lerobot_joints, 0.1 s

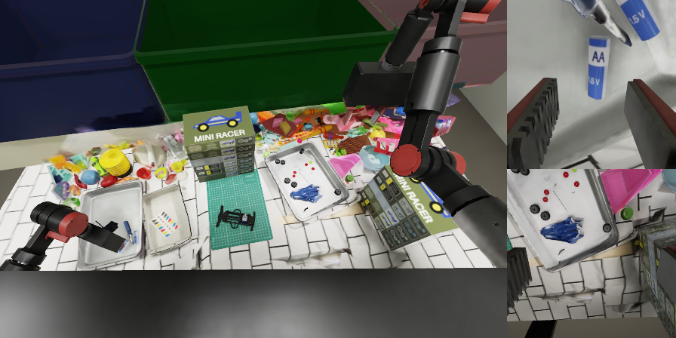R joints 166 -98 -74 -59 -24 131 -13, 549 -302 349, 0 0 -100, 0 -100 0, 70. L joints -72 -70 102 -119 -15 95 1, 295 464 24, 1 -1 -100, -34 -94 0, 34. Torso joints 650. Base. Head 0 58. Camera 109 -1 792, 53 -1 -85, -1 -100 0
{"right_j1.pos": 165.7, "right_j2.pos": -97.8, "right_j3.pos": -73.5, "right_j4.pos": -58.5, "right_j5.pos": -23.9, "right_j6.pos": 130.8, "right_j7.pos": -12.9, "right_grip.pos": 100, "left_j1.pos": -71.5, "left_j2.pos": -69.6, "left_j3.pos": 101.5, "left_j4.pos": -118.6, "left_j5.pos": -15.3, "left_j6.pos": 95.0, "left_j7.pos": 0.6, "left_grip.pos": 49, "t1.pos": 649.9, "forward.pos": 0.0, "left.pos": 0.0, "turn_left.pos": 0.0, "pan.pos": 0.0, "tilt.pos": 57.9}

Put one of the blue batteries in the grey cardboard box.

{"right_j1.pos": 165.7, "right_j2.pos": -97.8, "right_j3.pos": -73.5, "right_j4.pos": -58.5, "right_j5.pos": -23.9, "right_j6.pos": 130.8, "right_j7.pos": -12.9, "right_grip.pos": 100, "left_j1.pos": -71.5, "left_j2.pos": -69.8, "left_j3.pos": 101.9, "left_j4.pos": -116.9, "left_j5.pos": -14.9, "left_j6.pos": 93.3, "left_j7.pos": 1.2, "left_grip.pos": 49, "t1.pos": 649.9, "forward.pos": -0.3, "left.pos": 0.0, "turn_left.pos": 0.0, "pan.pos": 0.0, "tilt.pos": 57.8}
